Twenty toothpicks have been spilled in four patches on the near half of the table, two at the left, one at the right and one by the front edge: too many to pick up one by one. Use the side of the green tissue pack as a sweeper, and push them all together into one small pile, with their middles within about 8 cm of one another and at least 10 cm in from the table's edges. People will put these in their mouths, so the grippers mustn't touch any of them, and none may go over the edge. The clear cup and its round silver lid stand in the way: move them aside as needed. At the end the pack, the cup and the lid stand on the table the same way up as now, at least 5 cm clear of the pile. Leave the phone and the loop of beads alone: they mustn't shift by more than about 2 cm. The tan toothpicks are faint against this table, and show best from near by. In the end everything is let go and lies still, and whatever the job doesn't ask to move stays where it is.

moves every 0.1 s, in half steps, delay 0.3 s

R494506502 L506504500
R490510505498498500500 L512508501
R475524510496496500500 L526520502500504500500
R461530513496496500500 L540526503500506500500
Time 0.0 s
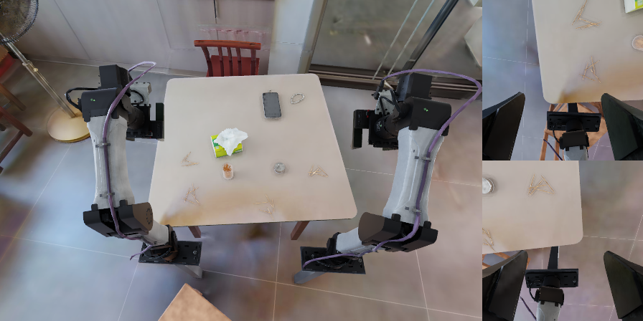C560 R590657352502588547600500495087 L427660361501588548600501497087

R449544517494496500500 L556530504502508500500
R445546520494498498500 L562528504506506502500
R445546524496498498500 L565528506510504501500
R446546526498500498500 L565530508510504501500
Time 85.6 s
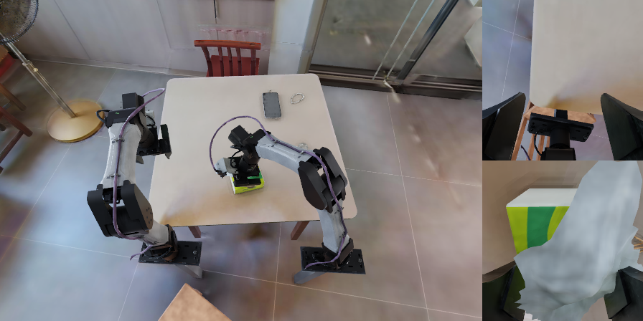C560 R503725355472595488471503596070 L423691361494595529598500520086

R534452438496496496490
R551446422496498496490
R563446416
R569450419
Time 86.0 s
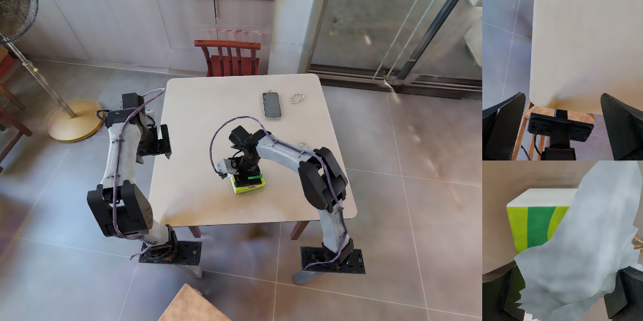C560 R505724354472595488469502595070 L423691361494595529598500520086

R571452429
R574456435
R571462445506500504490
R552464465506500506490
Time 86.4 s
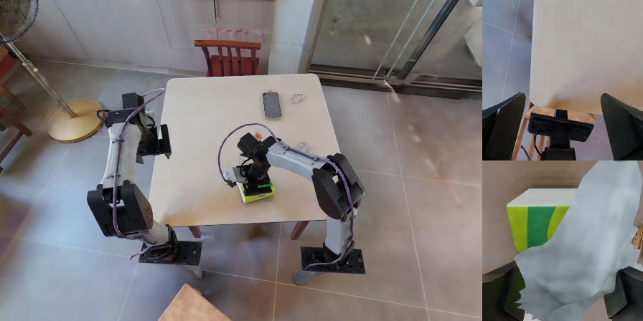C560 R515723342475596485469506595070 L423691361494595529598500520086

R542472475508500505490
R533480482508500505490
R533486480506498506490
R521488489508498505490
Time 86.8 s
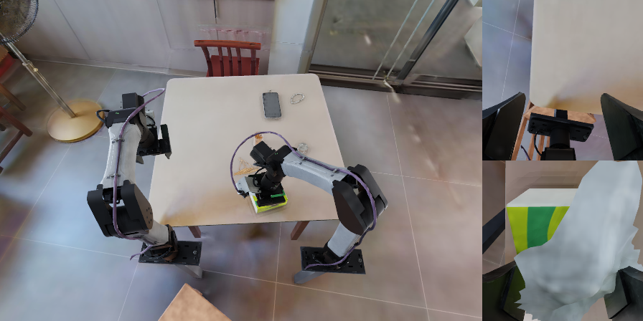C560 R524721335475596485469507595070 L423691361494595529598500520086

R512488497509500507490
R504490502509500507490
R504492502508500505490
R504492502506500506490
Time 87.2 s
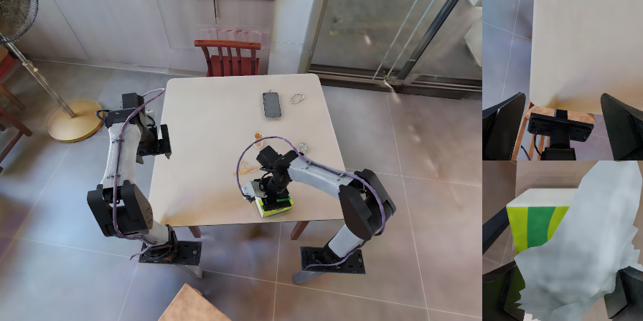C560 R528724332476596485468507595070 L423691361494595529598500520086

R504496500506500504490
R506500500
R506500500
R506500498
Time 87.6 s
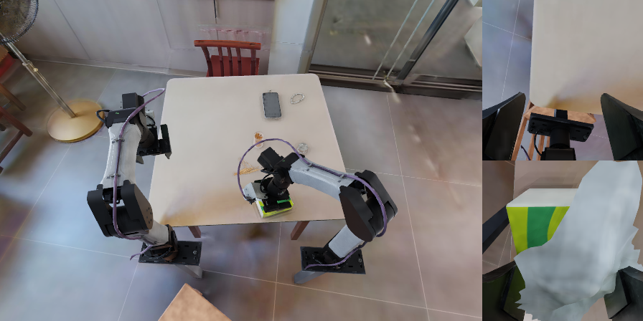C560 R528725332475596486468506595070 L423691361494595529598500520086

R506500500
R506500500
R506500500
R506500500
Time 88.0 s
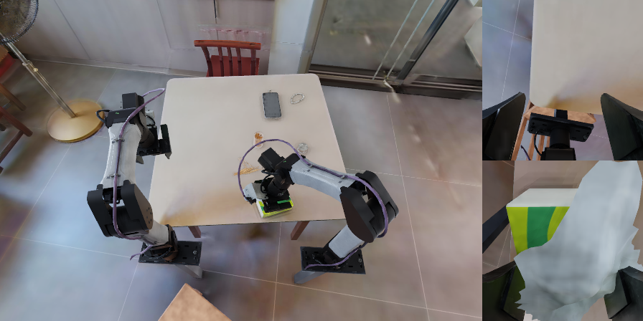C560 R528725332474596486468505595070 L423691361494595529598500520086

R506500500
R506500500
R506498500
R506500500502500502519
R506498500502500502519
R506500498502500502517
R506494498
R506492496
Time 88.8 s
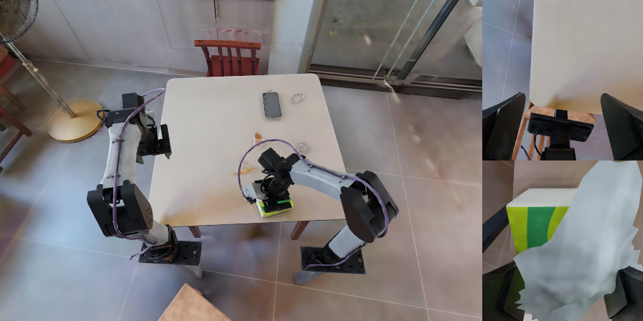C560 R528726332473595487468503595086 L423691361494595529598500520086

R506490496
R506490496
R506482496
R508474495
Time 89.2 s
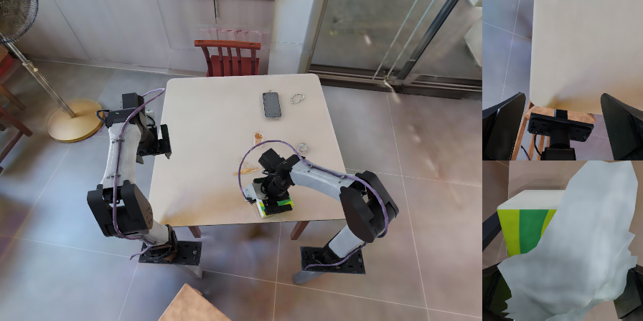C560 R528726332473595488468503595087 L423691361494595529598500520086

R508448493
R510424493
R509398491
R511382489
R519376479502508500500
R526380470500514498500
R533390460498522496500
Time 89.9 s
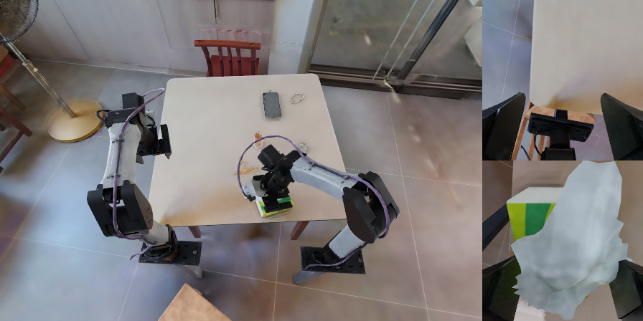C560 R527718333473595488468503595087 L423691361494595529598500520086

R539400453496530496500
R537418455496528494500
R536430462498524494500
R528448470498518496500
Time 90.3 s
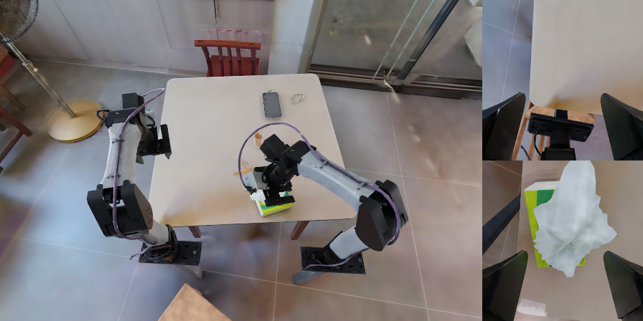C560 R528705332470595491474501597087 L423691361494595529598500520086

R524458476500512496500
R519462481502508498500
R517462483504506498500
R515462485504504500500
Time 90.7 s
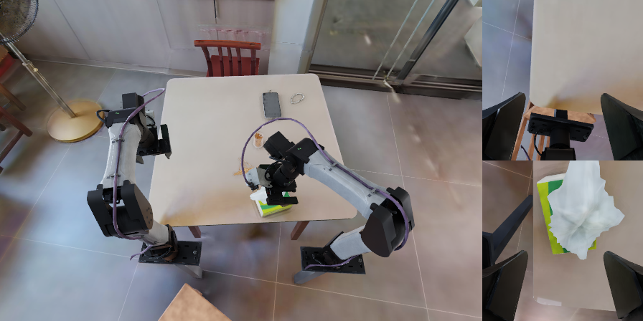C560 R530701330471595491483504598087 L423691361494595529598500520086

R515462485
R515462485
R515462485
R513462485
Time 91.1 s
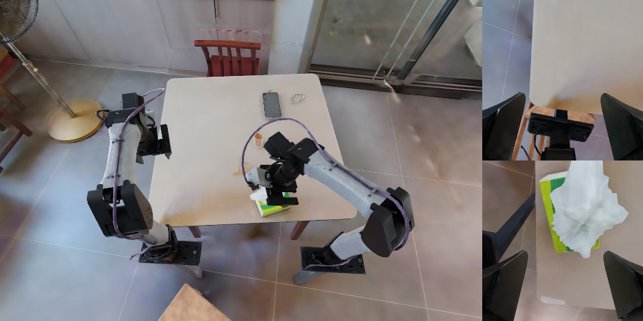C560 R530701329472595490484505599087 L423691361494595529598500520086

R513462485
R513462487
R513462487
R515462487
R515462487
R513462485
R513462485
R513462487
R513462485
R515462485
R515462487
R513462487
R513462487
R513462485
R513462487
R513462487
R513462487
R513462487
R513462487
R513468487
R511480489
R507496491
R504502494
R502502496
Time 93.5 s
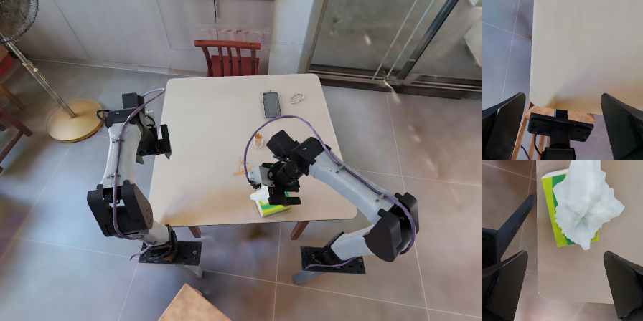C560 R531696328470595494485502599087 L423691361494595529598500520086

hold
hold
hold
hold
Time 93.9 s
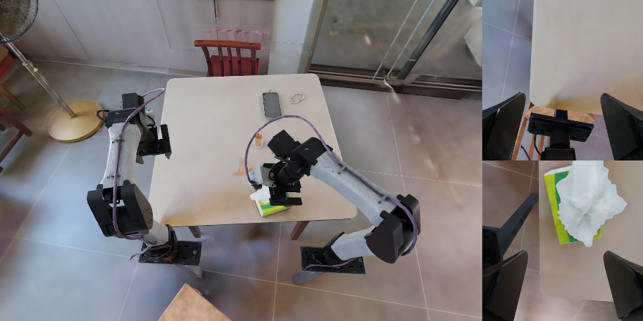C560 R532696328471595493485502599087 L423691361494595529598500520086

done
